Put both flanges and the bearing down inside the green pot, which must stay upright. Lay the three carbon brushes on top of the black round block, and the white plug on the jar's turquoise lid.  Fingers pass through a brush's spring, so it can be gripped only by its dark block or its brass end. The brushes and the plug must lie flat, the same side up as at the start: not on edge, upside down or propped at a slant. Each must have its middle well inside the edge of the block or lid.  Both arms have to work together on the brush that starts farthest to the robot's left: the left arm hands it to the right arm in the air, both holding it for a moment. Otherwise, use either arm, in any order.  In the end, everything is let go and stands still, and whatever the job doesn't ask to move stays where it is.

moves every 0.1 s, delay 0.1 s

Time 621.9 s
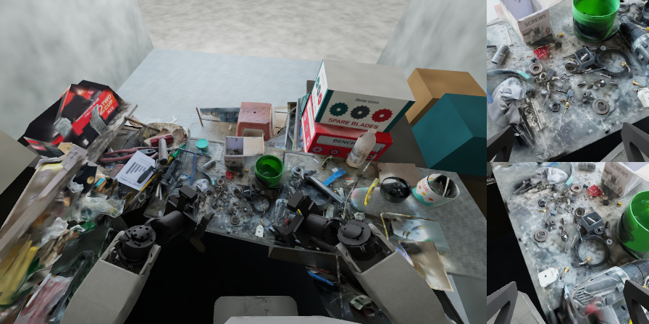C555 R530647304438564545557497582089e619636190 L469647311547563561578503437089e406627177 E500555

R500503509500481494500 L496504525497526506500e440469568
R500503509500481493500 L495503526497527506500e446467570
R502502510501482492500 L494502527498527507500e454467570
R501502510501482492500 L494502527499527507500e462468568
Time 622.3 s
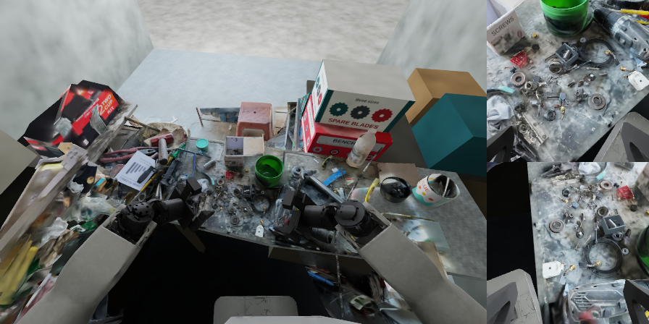C555 R528650305433570526531495595089e631631208 L471650316559568543557502418089e391621194 E500555

R501502511501482492500 L494501527500527508500e470471566
R501502512502481492460 L494501526501527509500e478474562
R500501512502480492460 L494501527503528510500e484478559
R500501512502480491460 L494501527505529511460e489480557
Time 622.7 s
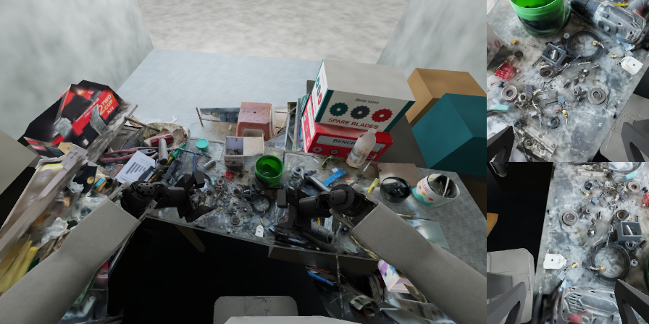C555 R526652306435576509506493600054e637626224 L472651321565571527535504406089e384615210 E500555

R500501512503480491468 L495501526506530511460e494483555
R499501512504479490484 L495501526507530512468e498485554
R498501512504480490500 L495501526508530512488e502487552
R497501512505480490500 L496500525510530512500e504490549
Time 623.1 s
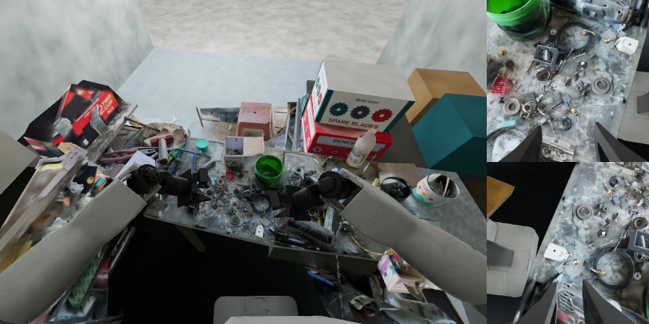C555 R526655307444583495479492597021e637622239 L472653325564576513509510401042e383612224 E500555

R497500513506481491500 L497499525510529512500e507491545
R495498512506482491500 L498499524511528511500e509493540
R495498510506483491500 L499498523511525510500e510495535
R494499509506484492500 L503497520511522508500e510497529
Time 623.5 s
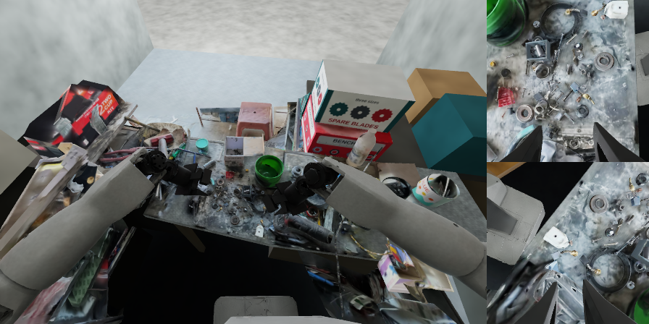C555 R525657310459590488453490587021e634618252 L470656331555584502473520406042e384610236 E500555

R493500509507484492500 L505495517510519506500
R494501508507484491500 L504497513509517506500
R494501507507484491500 L503499512509517507500
R494502508506485492500 L504499512509517506500
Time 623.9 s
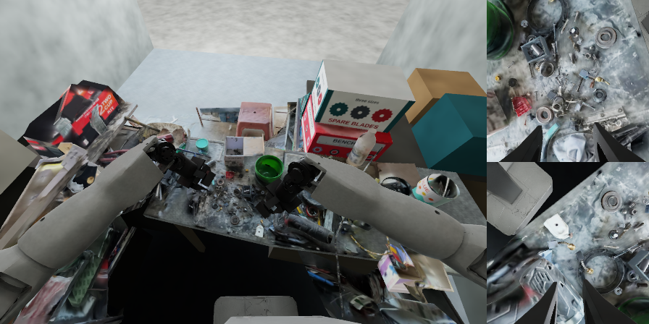C555 R523659312474596488432490573021e630616261 L471657335547589499447527419042e387609244 E500555

R494503508506486492500e492484526 L505498512509517506500
R494505507506487493500e493483526 L504499512509517506500
R496504508506486493500 L504499512509517506500
R497504511506488493500 L504499512509517506500
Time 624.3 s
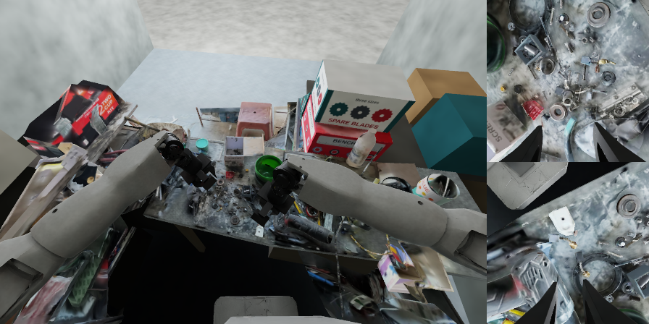C555 R521663313486599491418494557021e626612269 L472658339538592500427530439042e390609249 E500555

R495507507505489494500 L504499512509517506500
R494512503504489495500e492489517 L504499511509517506500
R496515502503490495500e493487517 L504500511509517506500
R498517506504492495500 L504501511509517506500
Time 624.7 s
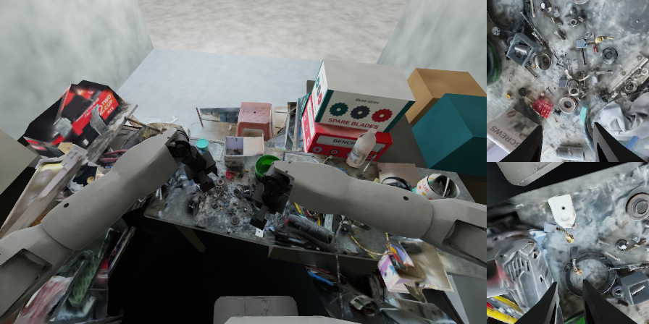C555 R520670313496600494410499543021e622610274 L472659342529596503412528462042e392609253 E500555

R497517510504494496500 L505501512509517506500
R497521504502496498500 L505501512509517506500
R498522499 L505502511509517506500
R500520498e497499501 L505503511509517506500
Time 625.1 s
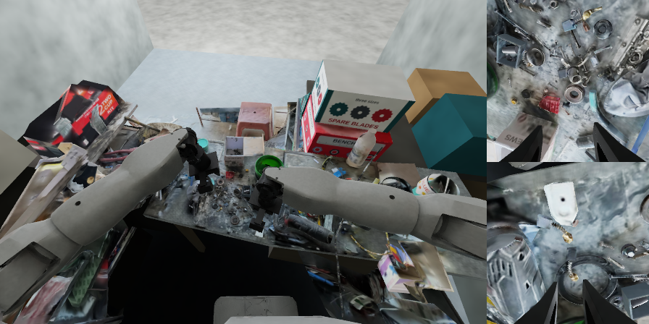C555 R519676316499600499407500538021e620610277 L473661346522597509403523488042e394608257 E500555

R501518499e498498502 L504505510508517506500e500489512
R501513500 L504506510508517507500e498485514
R499507503 L501503513509517507500
R499506500 L497503517510516507500
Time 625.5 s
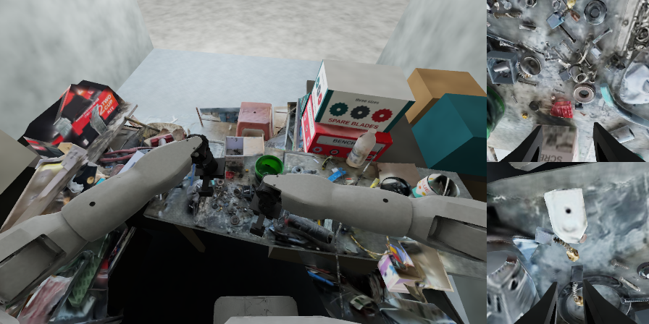C555 R520683316500600499408501538021e619611277 L476666349516597515402514516042e394606260 E500555

R499504500 L500509512509516506500e497483513
R500502499 L503516507507515506500e496479515
L501515510507514506500e497480515
L495511516507508505500
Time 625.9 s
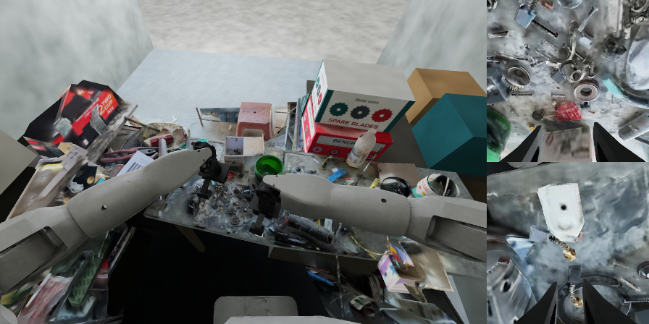C555 R520684316500600499408500538021e619611277 L478674350513597521408505539042e394603264 E500555

L495510514504503502500
L499515505502503501500e501489510
L501512501e499484512
Re500494504 L501504504
